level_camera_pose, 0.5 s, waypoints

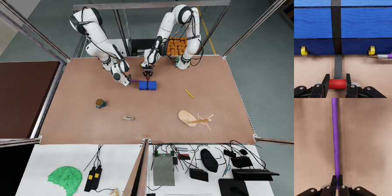R -298 1010 607, 1 91 42, -4 42 -91, 7. L -11 1016 649, -3 86 -51, -100 0 5, 31. Camera 1039, -2 94 33, 100 2 0
R425752402501591542496542409007 L497754412497586449400500505031

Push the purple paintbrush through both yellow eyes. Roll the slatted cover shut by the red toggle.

R423752402501591542497542409000 L497754412497586449400500505000
